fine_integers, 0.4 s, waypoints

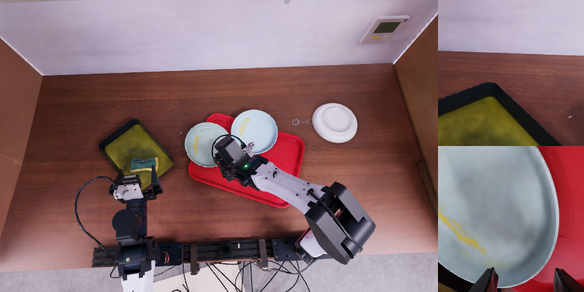R 300 11 83, 40 35 -85, -76 -39 -52, 31. L 245 272 183, 99 10 -10, 10 -100 -1, 96. Camera 29 26 908, 37 -1 -93, -4 -100 0
30033,1128,8286,-22405,13193,-2360,3053,24466,27220,18297,-22779,-1012,-20575,9560

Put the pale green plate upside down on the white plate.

29911,1166,4314,-22256,13624,-2606,3178,24466,27222,18308,-22763,-1003,-20584,9560
